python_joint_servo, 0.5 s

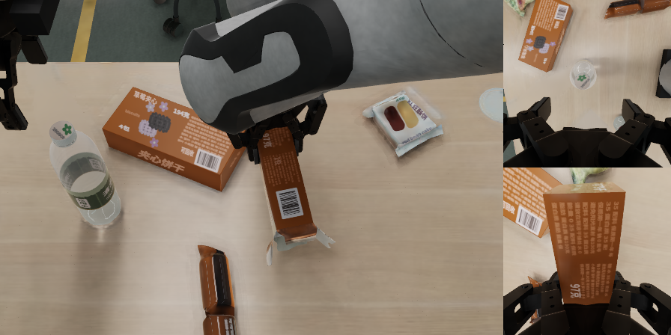R joints 4 1 27 -143 0 136 -29, 372 -28 143, -12 -6 -99, 25 -97 3, 46. L joints 0 -40 1 -153 -1 112 45, 328 247 314, -3 -3 -100, -100 -1 3, 85. Camera -45 -18 817, 50 3 -87, 5 -100 0
right.servo_j([0.063, 0.013, 0.475, -2.497, 0.002, 2.377, -0.500])
right.gripper.move(0.046)
left.servo_j([0.000, -0.695, 0.010, -2.679, -0.017, 1.957, 0.786])
left.gripper.move(0.085)

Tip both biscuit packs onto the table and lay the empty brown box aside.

right.servo_j([0.005, -0.050, 0.410, -2.599, 0.059, 2.312, -0.717])
right.gripper.move(0.006)
